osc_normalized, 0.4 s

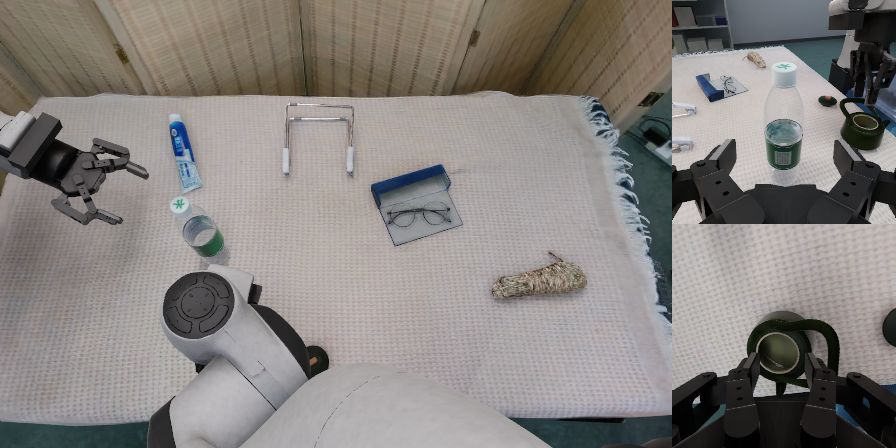R 282 181 121, 0 18 -98, -16 -97 -18, 42. L 515 358 198, -24 -89 -38, -96 26 0, 85. Camera 190 -19 858, 41 3 -91, 6 -100 0

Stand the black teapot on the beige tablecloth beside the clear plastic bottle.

[-0.037, 0.142, -0.007, 0.000, -0.025, 0.065, 0.02, 0.000, 0.000, 0.000, 0.000, 0.000, 0.000, -1.00]
